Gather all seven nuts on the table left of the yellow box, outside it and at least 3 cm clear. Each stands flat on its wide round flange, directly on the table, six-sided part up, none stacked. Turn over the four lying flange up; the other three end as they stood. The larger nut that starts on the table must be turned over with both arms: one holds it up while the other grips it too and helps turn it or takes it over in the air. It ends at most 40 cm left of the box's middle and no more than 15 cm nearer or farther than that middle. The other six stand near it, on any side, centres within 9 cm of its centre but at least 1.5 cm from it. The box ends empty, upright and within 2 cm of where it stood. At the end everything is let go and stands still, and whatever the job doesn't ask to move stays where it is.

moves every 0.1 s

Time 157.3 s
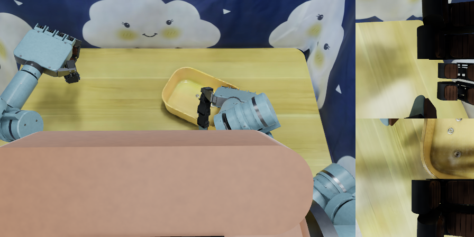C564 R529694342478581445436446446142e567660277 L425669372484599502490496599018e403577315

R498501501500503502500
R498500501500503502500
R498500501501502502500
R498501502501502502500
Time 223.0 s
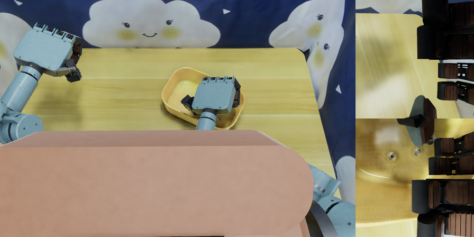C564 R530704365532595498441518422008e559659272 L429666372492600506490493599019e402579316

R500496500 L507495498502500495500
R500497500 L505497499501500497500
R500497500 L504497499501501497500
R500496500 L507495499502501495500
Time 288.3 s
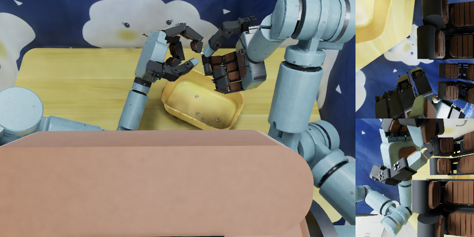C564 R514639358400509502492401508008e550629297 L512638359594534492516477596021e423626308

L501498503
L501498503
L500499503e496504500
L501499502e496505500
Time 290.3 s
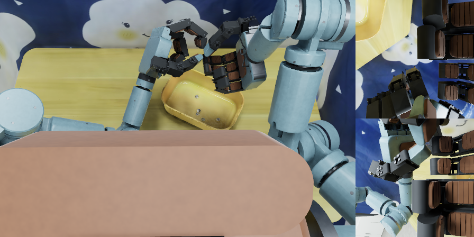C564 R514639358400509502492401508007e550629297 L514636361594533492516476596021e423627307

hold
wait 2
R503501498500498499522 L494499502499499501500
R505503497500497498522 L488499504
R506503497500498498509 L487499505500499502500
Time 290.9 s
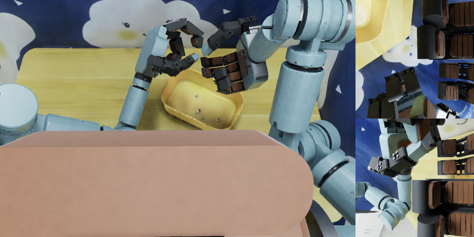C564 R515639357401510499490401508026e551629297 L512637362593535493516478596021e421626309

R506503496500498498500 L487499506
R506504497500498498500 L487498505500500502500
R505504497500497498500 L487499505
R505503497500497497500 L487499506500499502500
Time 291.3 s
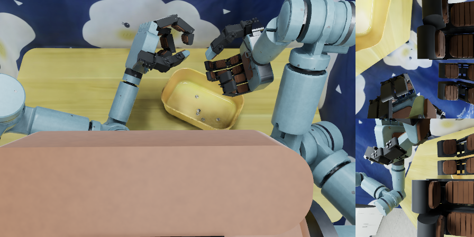C564 R517641355401514495486401507026e552631297 L506636364592538493516478596021e416623312

R504502498 L491500504
R502504498501497497511 L493496505500498504500
R500506497501494495511 L492494508499496507500
R499507496500494495505 L491493510499496507500
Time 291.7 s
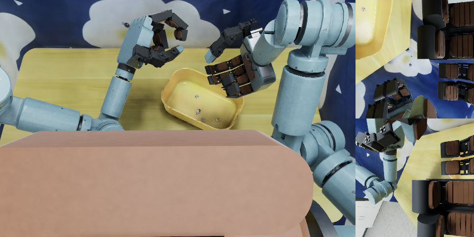C564 R518643354402519490481402506036e553632298 L503636366590544497513480597021e413618314

R500507497500494495500 L491493510499497507500e498474507
R500504498501496497500 L495495506499498504500e502479504
R500505498501496496511 L493498501500497506500
R499508496501493494511 L488502500499496509500
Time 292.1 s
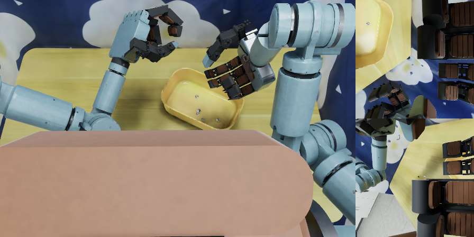C564 R518645352405526481473404502043e553632297 L499635368584554501510484598020e411609317

R499509495501492493505e496501496 L487502500498496509500
R500506497500495496500e495500496 L492501500499497505500
R499504498500497498511 L494502498499498503500e505487500
R499504498500496496511 L492506495499498505500e505485500
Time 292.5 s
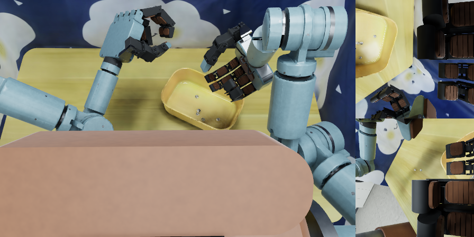C564 R518649351409533474466406499053e553633296 L494636368579562503506487599020e410603318

R499504498500496496505 L492506493500499506500
R500504498501496497500 L491507494499498505500
R500505497501496497500 L490508495499498505500
R500505497500496496500 L490507495499498505500
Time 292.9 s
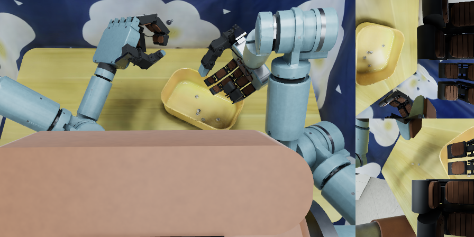C564 R518651350413538468461408496055e553634296 L491640365573568505505488599020e410599318

R500503499500497498500 L495503497499498503500e504492499
R499502500500498498511 L495504497499499503500e504493499
R499503498500497497511 L492507495500499504500
R500504498501497497505 L490508495499499504500
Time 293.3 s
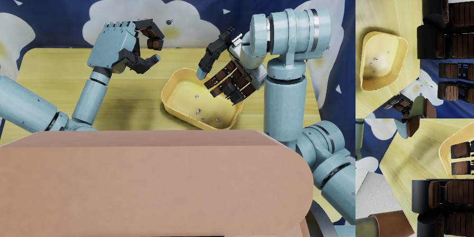C564 R517652349416542464457410494064e553634296 L487642363569572505503490599020e411597318

R500504498501497497500 L490508495499499505500
R499503498500496497500 L490507495500499505500
R500504498500496497500 L491507495499499504500
R500504498500497497500 L491508495499498504500
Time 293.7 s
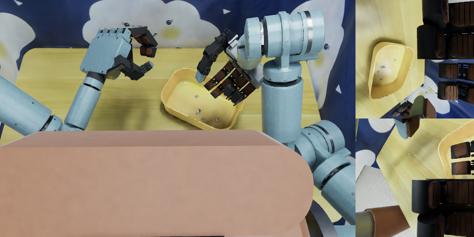C564 R517654348421546460454412491064e553634296 L483646361564577506502491600020e410596318

R500503499500498498500 L493506496499499503500
R500503499500497498511 L492506497499499503500
R499503498500497497511 L489506498500499504500
R499504498501497497505 L489507498500499505500
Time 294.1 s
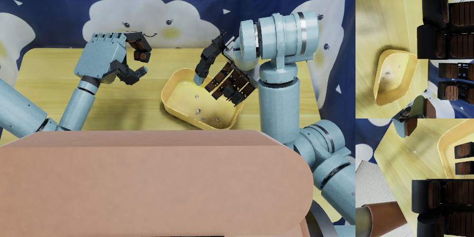C564 R517655348424549457450414488073e553635296 L479649360559581506501492600020e409595318

R500504498501496497500 L489507498499499505500e502494499
R500504498500496497500 L489507497499499504500
R499504498500497497500 L489507497500499505500
R499504498500497497500 L490507497499499505500
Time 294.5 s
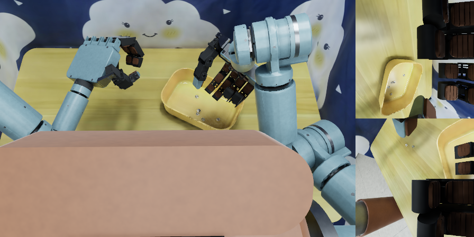C564 R517656347429553454448416485073e553635295 L475652359553584506499493600020e409593318

R500503499500497498500 L493505498499499503500
R500503499500497498511 L492505500500499503500
R500504498501497497511 L488506500500499505500
R500504497501497497505 L488506500499499505500
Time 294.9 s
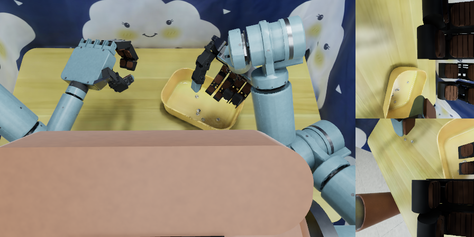C564 R517658346434556450445419482082e553636295 L470655358547588506498494600020e409592318

R499504497500496497500 L488506501499499504500
R499504498500496497500 L488506501500499505500
R500504498500497497500 L488506500500499505500
R500504498500497497500 L488505500499499505500
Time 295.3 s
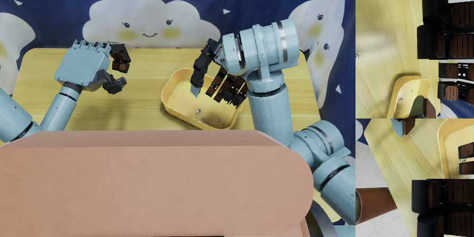C564 R517660345439559447442422478082e552637294 L465657358540591506497495600020e407591318

R499502499 L493503500499499503500
R499502499501497498511 L493502502500500502500
R500504498501496497511 L489504503500500504500
R500505498500497497505 L487505503500499505500
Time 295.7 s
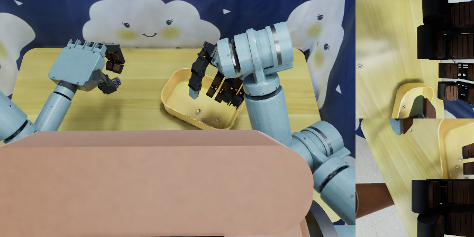C564 R517662345444562445440424475092e552637294 L460659359535594506496495600020e406589318

R500504498500497497500 L488504503499499505500
R499504498500496497500 L488504503499499505500
R499504498500496497500 L487504504500499505500
R500504498501496497500 L488504503500499505500
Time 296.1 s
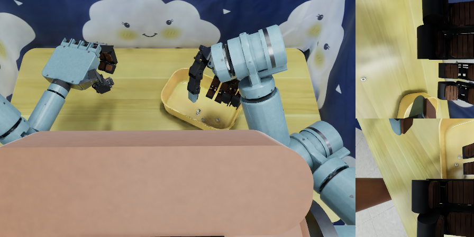C564 R517663344451565442438427471092e552638293 L455661360527596505495496600020e405587318

R500504498501496497512 L488503504500499505500
R499504497500497497512 L488503505500499505500
R499504498500497497505 L488503506500499505500
R500504498500496497500 L488503506499500505500
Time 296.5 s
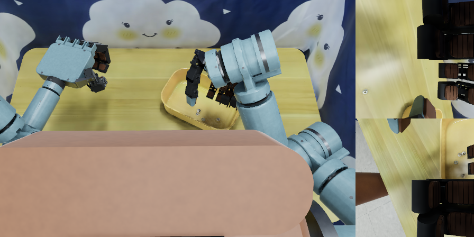C564 R517665343457567440436430467102e552638293 L450663362519598505494496600020e404585317

R500504498500496497500 L487502505499500504500
R499504498501497497500 L487502506500499504500
R499504498501497497500 L488503506500499505500
R500502498500497498500 L492502503500499504500
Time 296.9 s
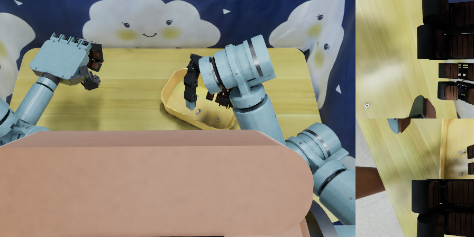C564 R517667342463570438435433463102e552639292 L444664364513599504494497600020e403582317

R500502498500497498511 L492501504500499503500
R499504498500497497511 L489502505500500504500
R500504498500497497505 L488502506500500505500e504494498
R500504498500496497500 L488502506500499505500e504494498
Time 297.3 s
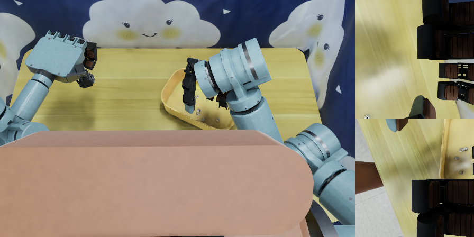C564 R517668341470571437434436460111e552640291 L439665367506600504493497600020e403581316

R499504498500496497500 L488503506500499505500
R499504498501497497500 L488503506499499505500
R500504498501497497500 L488502506500499505500
R500503499 L493500504
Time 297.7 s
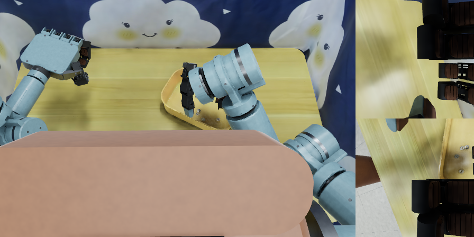C564 R516670340476573436434439456111e552641291 L435666369499600503492496600020e403579316

R499503499500497498511 L492502503500500503500
R500504498500496497511 L488503504499499505500
R500504497500496497505 L488503504499498505500
R499505497500496497500 L488503505500499505500
